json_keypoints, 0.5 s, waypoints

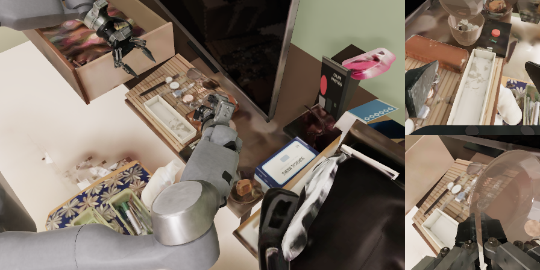R 662 -37 181, 48 73 -50, 65 -67 -35, 8. L 608 183 227, 19 -84 -51, -98 -22 0, 88. Camera 142 -593 1037, 41 44 -80, 73 -68 0
{"right": {"points": [604.9, -124.6, 240.8, 652.9, -28.1, 186.2, 671.2, -46.8, 176.4]}, "left": {"points": [585.8, 284.6, 288.0, 555.7, 171.8, 227.6, 660.6, 195.2, 227.2]}}

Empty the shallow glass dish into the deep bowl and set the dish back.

{"right": {"points": [583.2, -137.1, 205.3, 656.9, -45.4, 179.9, 667.5, -58.9, 169.6]}, "left": {"points": [586.4, 284.7, 288.4, 555.7, 172.0, 227.8, 661.3, 195.4, 227.3]}}
